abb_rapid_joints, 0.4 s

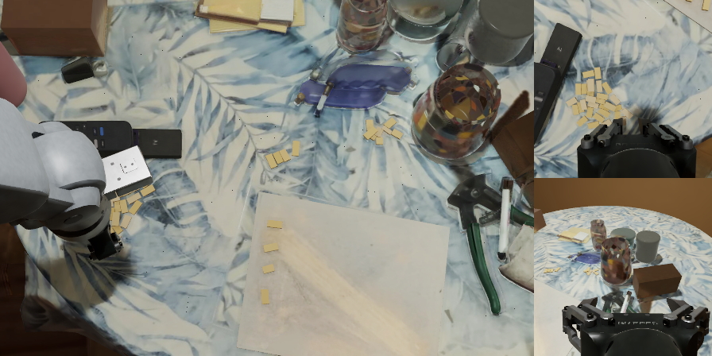R joints -121 72 70 136 20 -31 -37, 306 -330 186, 80 23 -56, 28 -96 1, 102. L joints 131 66 -39 -111 -100 20 2, 344 245 38, 0 0 -100, -90 -44 0, 25. Camera 136 31 1041, 29 0 -96, 1 -100 0
T_ROB_R: MoveAbsJ [-120.6,72.1,70.5,135.9,20.4,-31.3,-36.7], vmax, fine, tool0;
T_ROB_R: g_MoveTo 101.8;
T_ROB_L: MoveAbsJ [130.6,66.4,-38.6,-111.3,-100.5,20.3,1.7], vmax, fine, tool0;
T_ROB_L: g_MoveTo 24.5;

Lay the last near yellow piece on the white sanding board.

T_ROB_L: MoveAbsJ [131.5,65.3,-37.4,-110.0,-99.4,19.3,2.1], vmax, fine, tool0;
T_ROB_L: g_MoveTo 24.4;
